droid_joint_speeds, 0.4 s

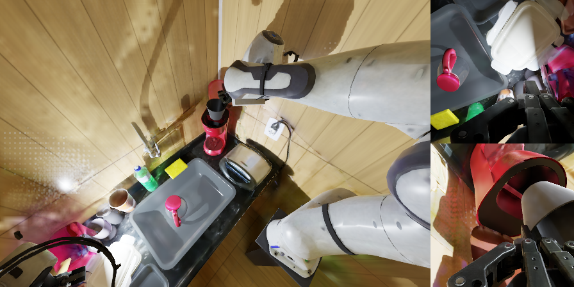R joints -18 -17 -3 -134 14 142 -3, 531 -454 456, 44 1 -90, 43 88 22, 4. L joints -10 -40 9 -155 2 126 21, 382 263 405, 19 -9 -98, 43 90 0, 0. Camera 150 0 921, 43 -43 -79, -71 -70 0

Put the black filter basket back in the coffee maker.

[0.05, 0.16, -0.02, -0.19, 0.14, 0.34, -0.15, 0.99, 0.00, 0.00, 0.00, 0.00, 0.00, 0.00, 0.00, 1.00]
